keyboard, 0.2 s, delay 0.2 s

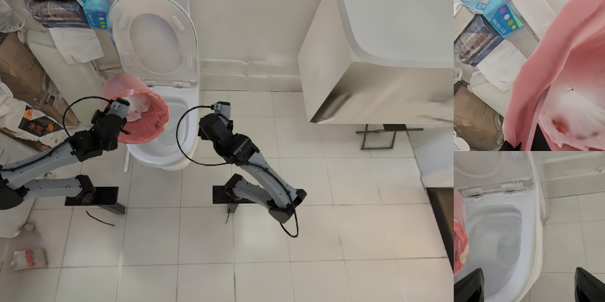R -12 819 454, -22 58 79, 96 25 9, 67. L -389 836 521, -21 22 95, 76 65 2, 5. Camera 1505, 5 92 38, 100 -5 0

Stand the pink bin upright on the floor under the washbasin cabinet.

R> a3 s1 i1 j1 L> d43 f2 w9 k2 e4 l7 x5
